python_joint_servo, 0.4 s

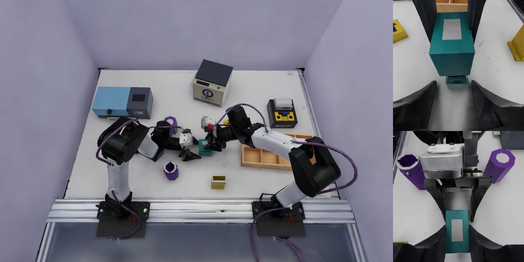R joints 32 90 48 -5 -46 -38, 250 -23 92, 2 86 -51, 100 -3 -1, 35. L joints -27 115 34 55 61 26, 254 6 18, -3 -98 -21, -100 3 -1, 61. Camera -150 10 957, 47 1 -88, 0 -100 -1
right.servo_j([0.554, 1.563, 0.831, -0.092, -0.798, -0.663])
right.gripper.move(0.035)
left.servo_j([-0.475, 2.013, 0.591, 0.966, 1.062, 0.445])
left.gripper.move(0.061)

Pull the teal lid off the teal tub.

right.gripper.move(0.000)
left.servo_j([-0.473, 2.016, 0.601, 0.937, 1.090, 0.460])
left.gripper.move(0.062)
